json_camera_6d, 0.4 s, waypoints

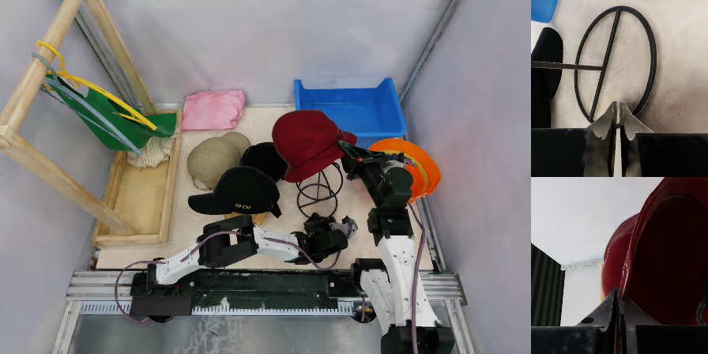R 210 -87 785, -29 -83 49, -18 54 82, 1. L 180 137 1029, 35 -54 77, 49 80 34, 0. Camera 983, -2 -50 -87
{"right": {"position": [0.210, -0.087, 0.785], "rotation": [0.941, -0.146, 0.305, -0.181, 0.544, 0.820], "gripper": 0.001}, "left": {"position": [0.180, 0.137, 1.029], "rotation": [0.800, -0.257, -0.543, 0.490, 0.802, 0.342], "gripper": 0.000}}

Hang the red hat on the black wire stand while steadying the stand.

{"right": {"position": [0.211, -0.068, 0.797], "rotation": [0.933, -0.165, 0.320, -0.178, 0.562, 0.808], "gripper": 0.000}, "left": {"position": [0.176, 0.151, 1.040], "rotation": [0.809, -0.253, -0.530, 0.473, 0.815, 0.333], "gripper": 0.000}}
